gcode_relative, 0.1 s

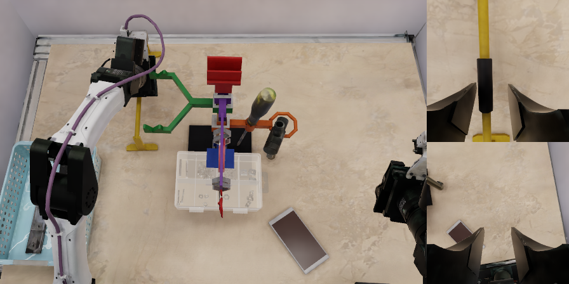R 206 -325 259, 74 -11 -66, -15 -99 0, 41. L 549 207 76, 62 1 -78, 1 -100 0, 45. Camera -7 1 983, 40 2 -92, 0 -100 -2

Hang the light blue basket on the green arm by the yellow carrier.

T2 G91 G1 X0.0 Y0.0 Z0.0 A0.0 B0.0 C0.0 S43.9
